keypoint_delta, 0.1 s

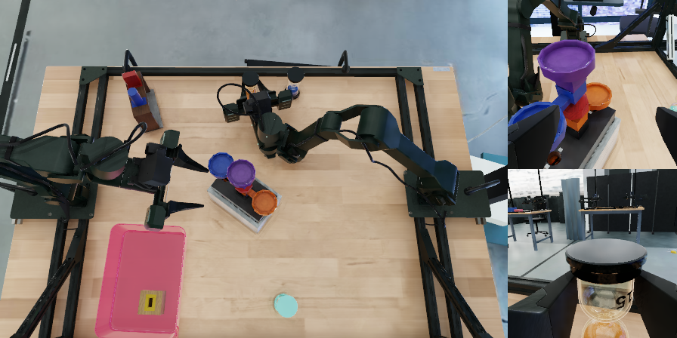R -13 855 522, -26 -1 97, 97 0 26, 35. L -109 676 181, 91 41 -9, -10 0 -100, 67. Camera 932, -1 95 31, 100 1 0

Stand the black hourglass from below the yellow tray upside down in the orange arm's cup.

R501488500533499509467499491 L500500500500500500500500500
